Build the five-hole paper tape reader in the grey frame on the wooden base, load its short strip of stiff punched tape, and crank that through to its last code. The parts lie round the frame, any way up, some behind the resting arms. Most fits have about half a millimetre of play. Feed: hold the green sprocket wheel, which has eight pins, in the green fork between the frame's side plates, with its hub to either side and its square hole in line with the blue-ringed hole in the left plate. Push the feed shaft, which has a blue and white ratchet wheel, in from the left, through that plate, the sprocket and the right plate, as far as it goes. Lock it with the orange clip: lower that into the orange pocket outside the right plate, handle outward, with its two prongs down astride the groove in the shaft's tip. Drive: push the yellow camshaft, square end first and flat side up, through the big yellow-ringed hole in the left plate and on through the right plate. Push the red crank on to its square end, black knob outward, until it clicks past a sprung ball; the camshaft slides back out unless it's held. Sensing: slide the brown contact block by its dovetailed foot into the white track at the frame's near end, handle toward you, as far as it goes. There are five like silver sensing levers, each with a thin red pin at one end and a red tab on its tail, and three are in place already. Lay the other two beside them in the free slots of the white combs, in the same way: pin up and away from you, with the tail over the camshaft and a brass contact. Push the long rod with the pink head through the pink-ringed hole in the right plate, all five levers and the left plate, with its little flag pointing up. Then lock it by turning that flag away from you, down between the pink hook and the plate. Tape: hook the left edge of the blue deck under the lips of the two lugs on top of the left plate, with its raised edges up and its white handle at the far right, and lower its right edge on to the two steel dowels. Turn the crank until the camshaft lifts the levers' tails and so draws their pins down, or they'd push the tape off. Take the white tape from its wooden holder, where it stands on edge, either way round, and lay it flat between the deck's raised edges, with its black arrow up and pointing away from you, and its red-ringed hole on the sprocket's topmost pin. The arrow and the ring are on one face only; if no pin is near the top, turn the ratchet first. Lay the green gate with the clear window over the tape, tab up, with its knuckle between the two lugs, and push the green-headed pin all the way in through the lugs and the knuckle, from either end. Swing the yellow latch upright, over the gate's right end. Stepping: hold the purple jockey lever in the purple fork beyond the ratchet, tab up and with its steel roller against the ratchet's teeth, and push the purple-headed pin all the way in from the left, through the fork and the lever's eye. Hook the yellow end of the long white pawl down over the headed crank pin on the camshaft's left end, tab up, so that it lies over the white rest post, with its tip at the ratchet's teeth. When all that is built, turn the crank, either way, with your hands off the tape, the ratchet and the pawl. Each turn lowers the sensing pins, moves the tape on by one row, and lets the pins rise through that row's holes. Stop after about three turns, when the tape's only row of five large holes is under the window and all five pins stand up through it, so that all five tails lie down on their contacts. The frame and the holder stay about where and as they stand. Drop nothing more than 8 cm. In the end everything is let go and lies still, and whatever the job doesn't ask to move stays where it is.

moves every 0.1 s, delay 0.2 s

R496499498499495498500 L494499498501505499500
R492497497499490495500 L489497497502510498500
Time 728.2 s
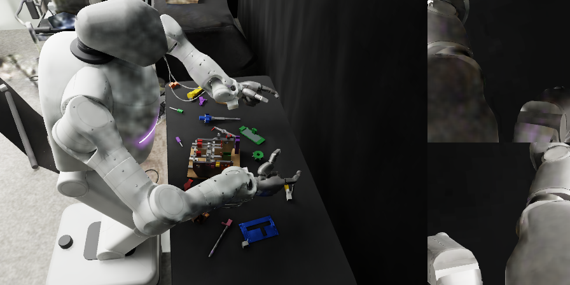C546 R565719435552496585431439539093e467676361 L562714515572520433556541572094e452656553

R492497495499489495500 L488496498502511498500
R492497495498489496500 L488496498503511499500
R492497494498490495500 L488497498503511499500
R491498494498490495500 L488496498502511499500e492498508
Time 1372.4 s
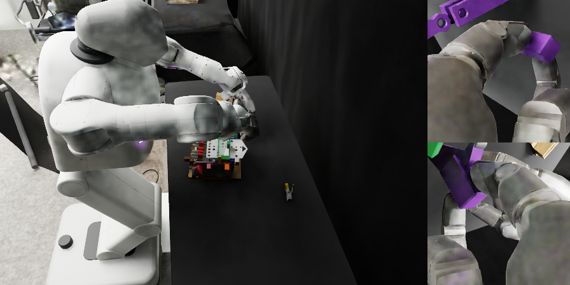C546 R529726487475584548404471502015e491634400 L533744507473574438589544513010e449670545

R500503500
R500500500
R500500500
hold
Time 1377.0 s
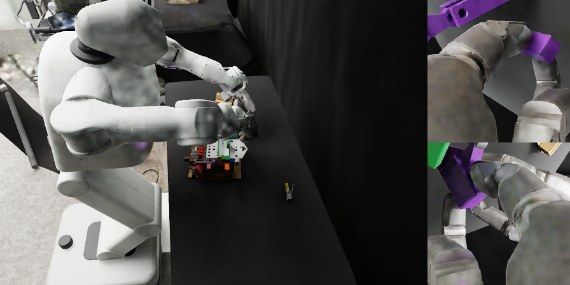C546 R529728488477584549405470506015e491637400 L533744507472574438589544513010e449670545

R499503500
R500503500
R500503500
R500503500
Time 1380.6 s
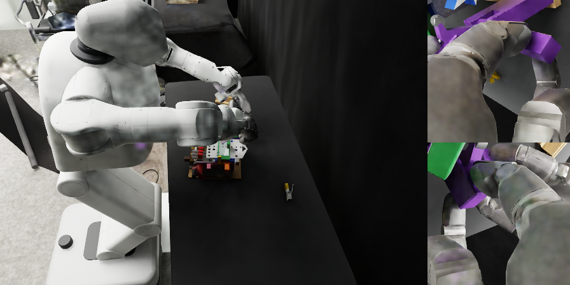C546 R529731488477584549405471506015e491638401 L528741502475575439589543517010e443671550

L500500497
L500500498
L500500497
L500500497
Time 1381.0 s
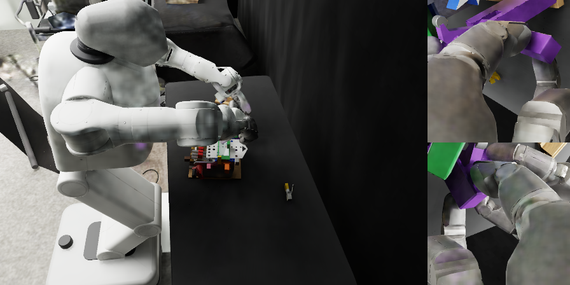C546 R529731488477584549405471506015e491638401 L528741502475575439589543517010e443671550

L500500497
L500500497
L500500497
L500500497
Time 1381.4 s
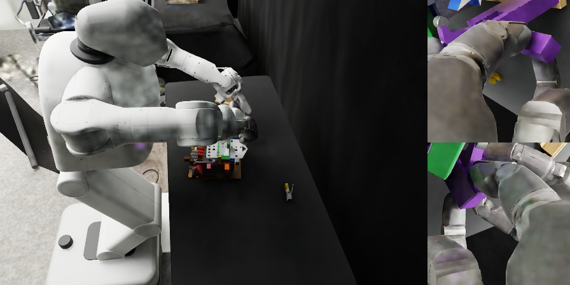C546 R529731488477584549405471506015e491638401 L528741501475575439589543517010e443671550

L500500497
L500500497
L500500500
hold
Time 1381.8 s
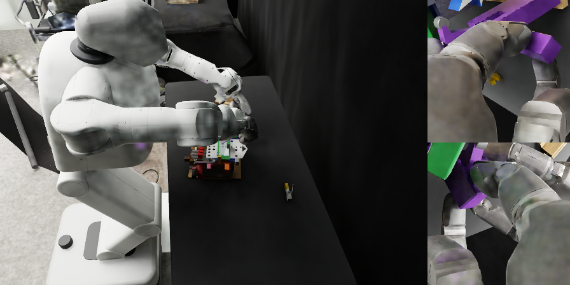C546 R529731488477584549405471506015e491638401 L528741500475575439588543517010e443671550

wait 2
L500500499
L500500498
L500500497
L500500497
L500500500
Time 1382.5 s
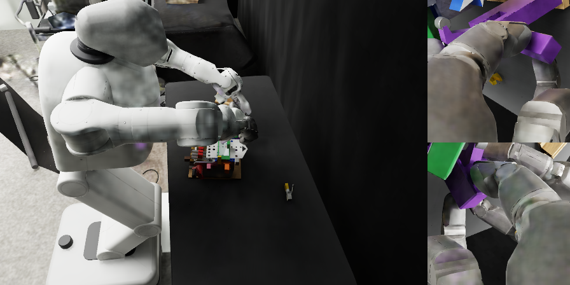C546 R529731488477584549405471506015e491638401 L528741500475575439588543517010e443671550

L500500500
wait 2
L501500500500502500493
L501500500500504500493
L501499500501503500493
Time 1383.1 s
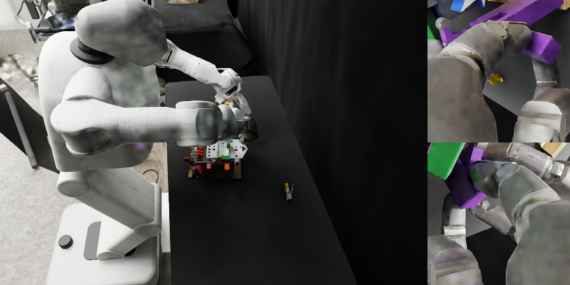C546 R529731488477584549405471506015e491638401 L528741499474575439589544516010e443671549

hold
hold
hold
hold
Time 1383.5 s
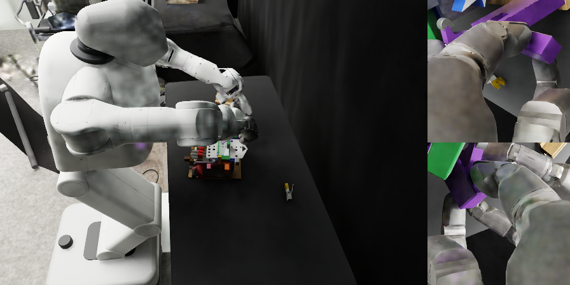C546 R529731488477584549405471506015e491638401 L528741499472575440589544514010e444671549

hold
L500501500
L500501499
L500500498
L500500498
L500500500
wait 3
L500500499
hold
L500500498
L500500498
L500500498
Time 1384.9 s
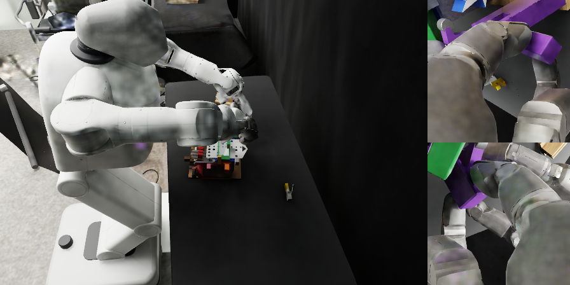C546 R529731488477584549405471506015e491638401 L528741499472575440589544514009e444671549

hold
L500500498
L500500498
L500500498
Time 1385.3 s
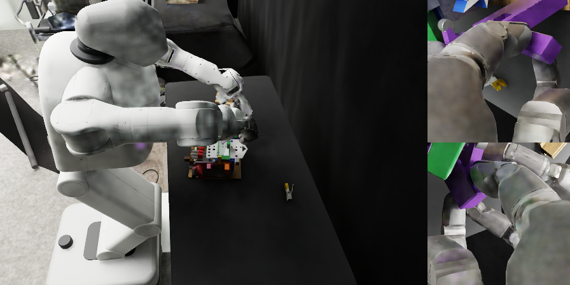C546 R529731488477584549405471506015e491638401 L528741498472575441589544514009e444671549

L500500498
L500500498
L500500497
L500500498
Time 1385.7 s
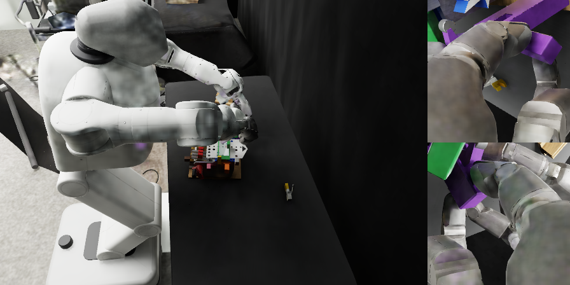C546 R529731488477584549405471506015e491638401 L528741498472576441589544514009e444671548

L500500500
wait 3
R500500500500500500516
R500500500500500500516
R500500500500500500511
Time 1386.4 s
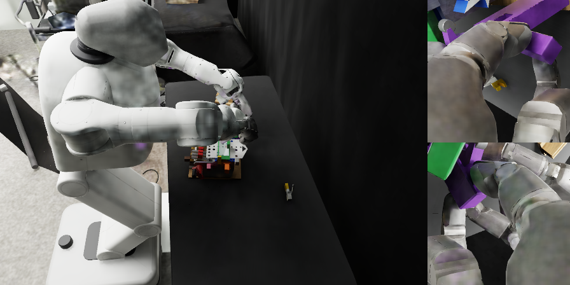C546 R529731488477584549405471506016e491638401 L528741498472576441589543514009e444671548

hold
hold
hold
hold
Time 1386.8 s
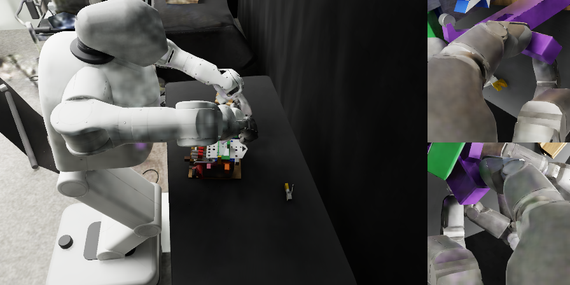C546 R529731488477584549405471506026e491637399 L528741497472575440589544514009e444671548

hold
R506482489
R512464477
R514473480501501499500
R510489487502500498500
R507495490
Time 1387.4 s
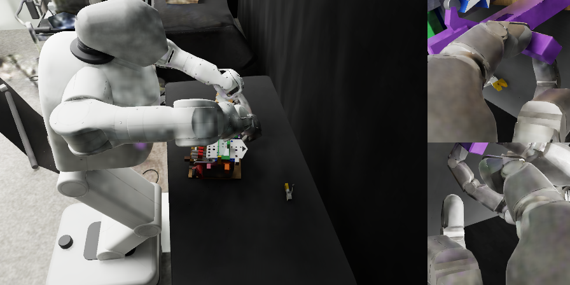C546 R533721481477584549404471506026e490632394 L528741497472575440589544514009e444671548

R508494490501500499500
R508494489502500499500
R508494489502500499500
R507494490501499498500
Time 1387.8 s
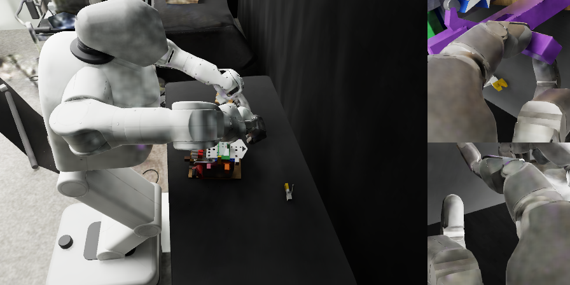C546 R536719477478583551404473504026e490630390 L528741497472575440589544514009e444671548

R505496493
R506498492501500499500
R508498489502500499500
R508497488502500498500
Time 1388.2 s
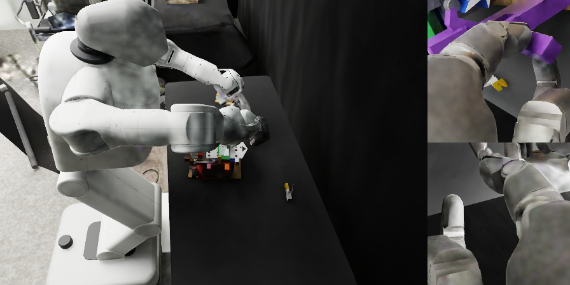C546 R538717473480583552403474503026e489629387 L528741497472575440589544514009e444671548

R508497489
R509497489501499498500
R508498488502499498500
R508498488502500498500
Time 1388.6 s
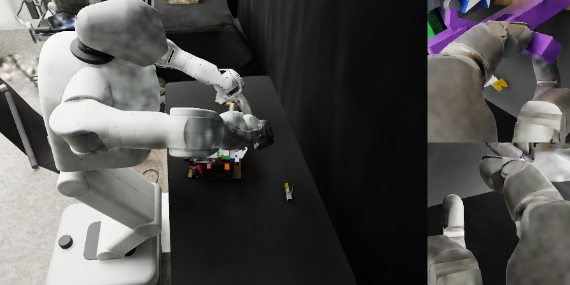C546 R542716468481582554403477501026e489629383 L528741497472575440589544514009e444671548

R506498491
R506499491501500499500
R508499490501499498500
R508499489501499498500
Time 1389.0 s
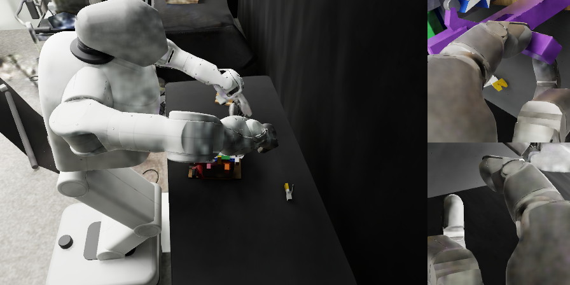C546 R545716464483581556402479501026e488630380 L528741497472575440589544514009e444671548

R508499488502500498500
R508500488
R508500488501500498500
R507499488
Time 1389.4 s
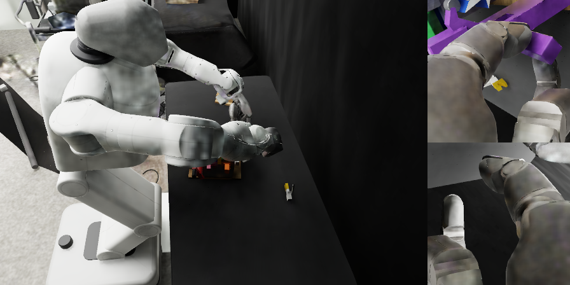C546 R548715459485581557402482500026e487630378 L528741497472575440589544514009e444671548

R506499491501499499500
R506500492501499498500
R507501489
R508501488501500498500
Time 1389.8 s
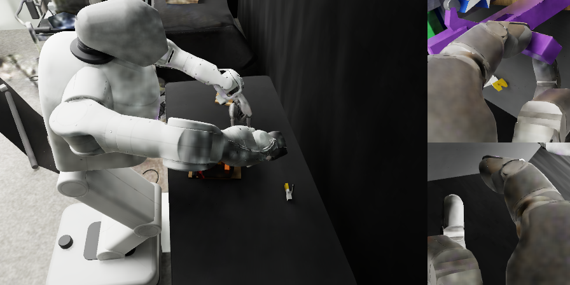C546 R551715455487580558401485498026e487631376 L528741497472575440589544514009e444671548

R507501488
R507501488501500498500
R507501488
R507501488500500498500
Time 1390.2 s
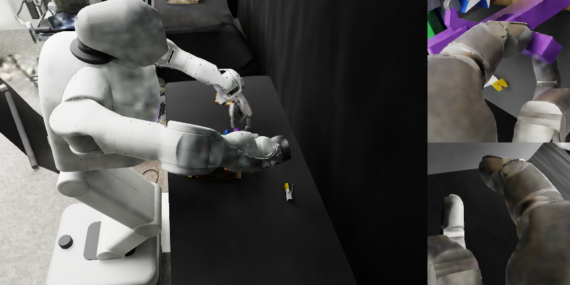C546 R554716450489580559401488498026e486632374 L528741497472575440589544514009e444671548

R506501491
R506502491501500499500
R506502489501499498500
R507503488
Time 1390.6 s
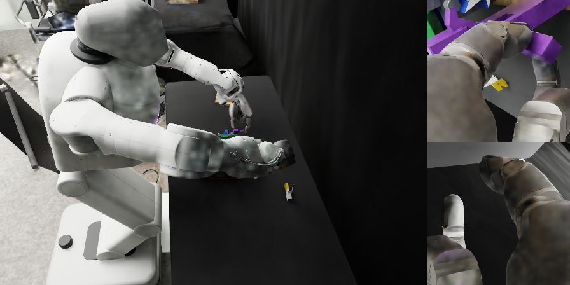C546 R557716445491580560401490498026e486634373 L528741497472575440589544514009e444671548

R507503489500500498500
R506503489
R507503488500500498500
R507503488
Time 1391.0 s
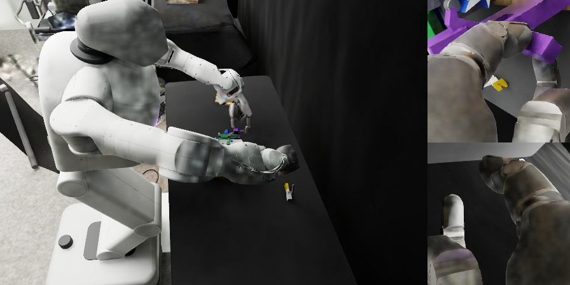C546 R560717440492580560400493497026e486635372 L528741497472575440589544514009e444671548

R505502491
R505504491499500499500
R506505490
R505505489499500498500
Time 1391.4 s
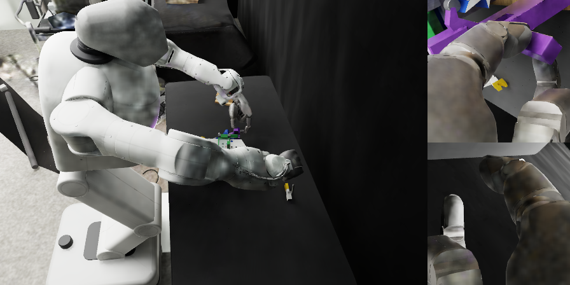C546 R562719436494580559400495497026e485637371 L528741497472575440589544514009e444671548

R505506489
R506506489499500499500
R506506489499500499500
R506505489499500498500
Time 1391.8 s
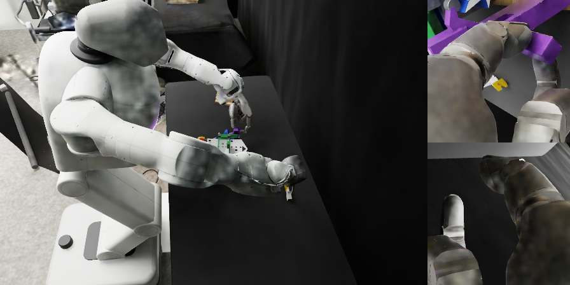C546 R565721431496581558400497497026e485639371 L528741497472575440589544514009e444671548

R504504492
R504506492
R504508491499500499500
R504508491498500499500
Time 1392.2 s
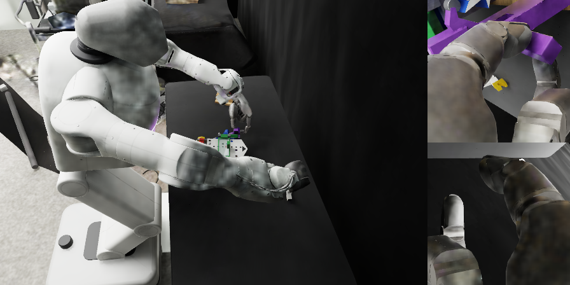C546 R567723427497582557400499497026e486641371 L528741497472575440589544514009e444671548

R505508491
R504509491498500500500
R504509491
R504508491498500499500
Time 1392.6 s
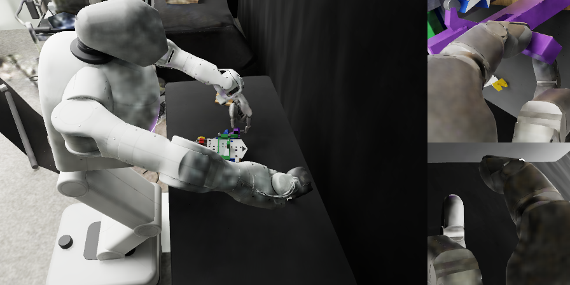C546 R569727423498583555400500497026e486645372 L528741497472575440589544514009e444671548

R502507493
R502507495
R501508496499500500500
R500508497
